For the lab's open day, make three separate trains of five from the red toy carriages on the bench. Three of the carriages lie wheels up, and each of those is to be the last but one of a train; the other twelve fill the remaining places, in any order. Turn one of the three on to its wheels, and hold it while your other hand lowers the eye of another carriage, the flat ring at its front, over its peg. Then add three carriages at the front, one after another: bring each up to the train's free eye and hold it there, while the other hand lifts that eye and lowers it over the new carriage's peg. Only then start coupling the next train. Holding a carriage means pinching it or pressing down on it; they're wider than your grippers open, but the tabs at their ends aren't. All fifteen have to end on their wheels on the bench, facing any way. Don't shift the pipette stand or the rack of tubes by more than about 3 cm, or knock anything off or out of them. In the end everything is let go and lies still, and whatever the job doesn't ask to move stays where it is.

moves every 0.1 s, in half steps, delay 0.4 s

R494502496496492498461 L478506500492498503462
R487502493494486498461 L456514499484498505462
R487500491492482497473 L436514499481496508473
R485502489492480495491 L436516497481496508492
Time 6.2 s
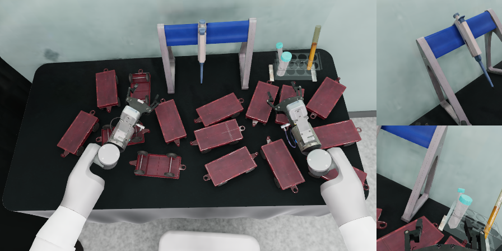C566 R565691359477508597591467525070e596667219 L453691362537510592585536462070e402665229

R489500491494482494500 L444512498483496507500
R494500496496490498500 L466506499490498505500
R494500496496492498500 L474502500492498503500
R492504495494488496500 L474506500490498503500
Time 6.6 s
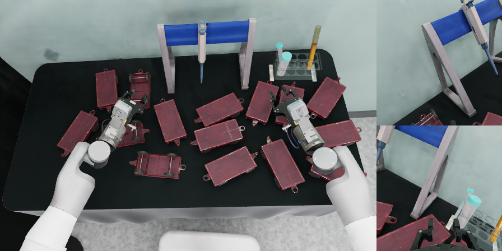C566 R562692357467513593587467536032e598665220 L445695362534522591585535459033e398663228

R494502494496490496500 L472504500490498503500
R498500496498492498500 L476502500492498503500
R494502496496492498500 L482500501494498502500
R498500498498494498500 L484500501494498500500
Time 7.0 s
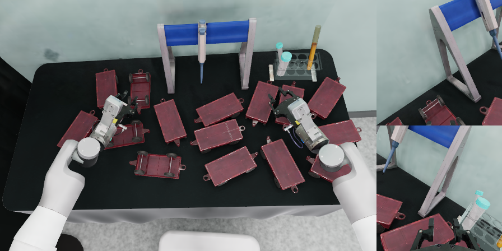C566 R560693356459517589583467545032e601663221 L437697362532532589584534458032e395660228

R498500498498494498500 L486500501494500500500
R496504496498494498500 L484500501496500502500
R498500498498496498500 L482500501496498502500
R498500498 L488502501
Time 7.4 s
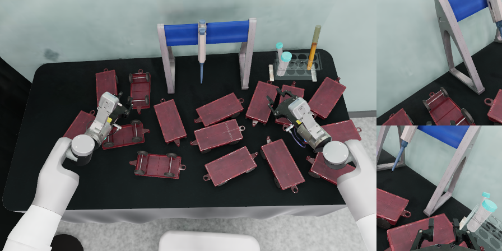C566 R558693355454520586580467551032e602661222 L433699361530538588584533457032e393658228

L494498500
hold
hold
hold
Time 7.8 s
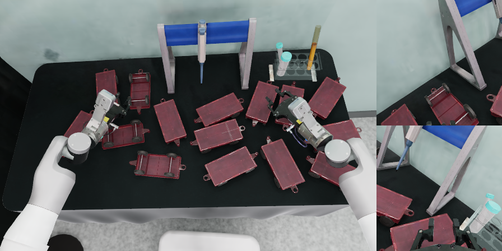C566 R558693355451522584578467554032e603660223 L431699361529541587584532456032e392657228

hold
R489504493494484496500 L472508498486498503500
R477506484487470491500 L446518498472494506500
R481500487489468487500 L432510503469492509500
R479500486491468489500 L440508503469494509500
R479504486491466487500 L446506504471494508500
R479504486491466487500 L452506504470494506500
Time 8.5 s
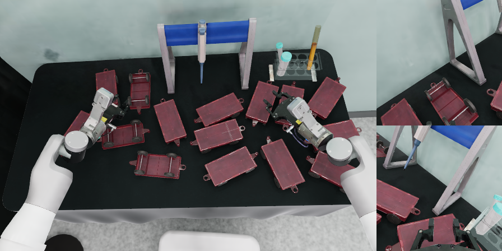C566 R555694353444526579572468561032e604659224 L427701360528548583584529455032e391655230

R479500488493468487500 L458504503470494506500
R475502488493468485500 L458502503470494506500
R473502488495466484500 L464500505470494506500
R473500488495466484500 L464498505468494507500
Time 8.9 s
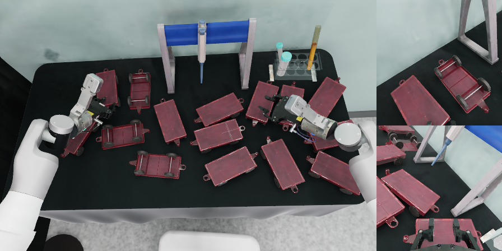C566 R550695348429537560551468580032e605655231 L416704360522568570585523452032e388650236

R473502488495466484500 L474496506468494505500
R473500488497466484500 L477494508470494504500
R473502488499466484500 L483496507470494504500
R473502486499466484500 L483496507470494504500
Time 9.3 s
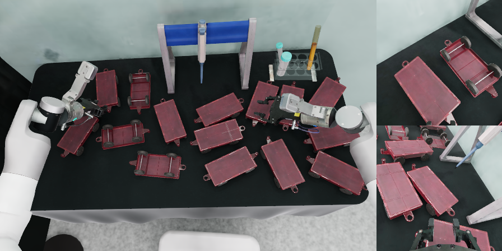C566 R545696344422549539526469591032e603651240 L408706358516583553586514451032e389644245

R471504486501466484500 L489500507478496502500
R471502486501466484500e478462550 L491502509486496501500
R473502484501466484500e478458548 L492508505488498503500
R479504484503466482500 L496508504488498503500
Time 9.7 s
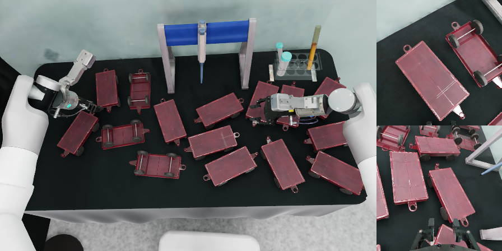C566 R540698340421559517499470595032e599647251 L403707358512594532588505452032e394637258

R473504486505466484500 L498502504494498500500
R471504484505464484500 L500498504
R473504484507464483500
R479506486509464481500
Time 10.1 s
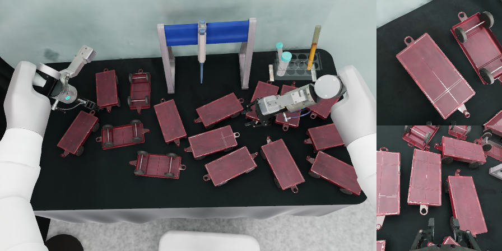C566 R535698336426568499472472592032e593641260 L401708358510597521589500454032e399633266

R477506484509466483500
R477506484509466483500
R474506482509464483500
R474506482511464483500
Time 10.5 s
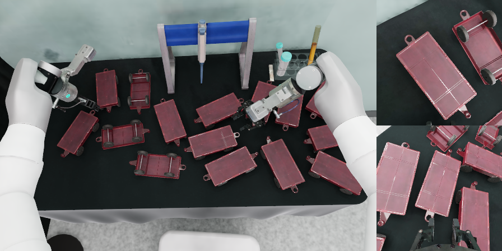C566 R529699333436575484447473581032e587633267 L401708359510598520589500455032e401632268

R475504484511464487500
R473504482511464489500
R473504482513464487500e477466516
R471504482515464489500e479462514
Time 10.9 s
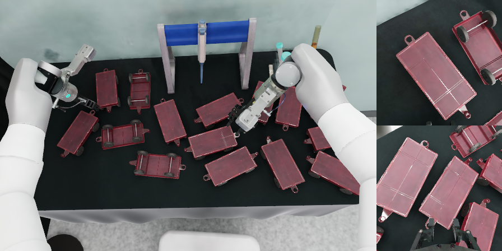C566 R524701329451583475426476563032e581627273 L401708359510597520589500455032e401632268

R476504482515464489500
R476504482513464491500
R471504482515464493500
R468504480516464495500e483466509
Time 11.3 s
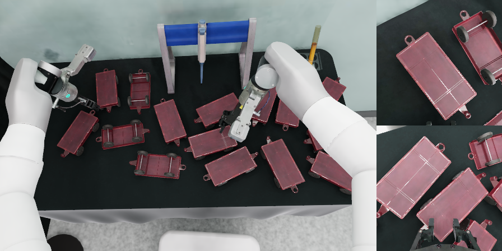C566 R519702326465589472411478541032e576623276 L401708359510597520589500455032e401632268

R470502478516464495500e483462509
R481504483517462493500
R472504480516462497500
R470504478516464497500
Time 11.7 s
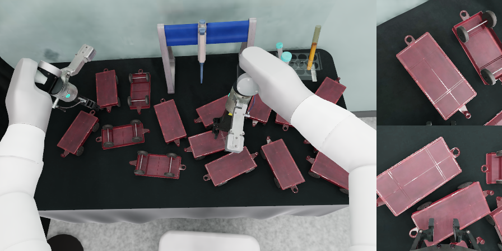C566 R514703322477594475403480515032e573618277 L401708359510597520589500455032e401632268

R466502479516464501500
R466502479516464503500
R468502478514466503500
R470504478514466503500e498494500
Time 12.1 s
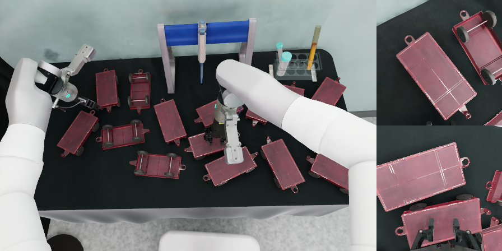C566 R510705319487598482402485488032e571614278 L401708359510597520589500455032e401632268

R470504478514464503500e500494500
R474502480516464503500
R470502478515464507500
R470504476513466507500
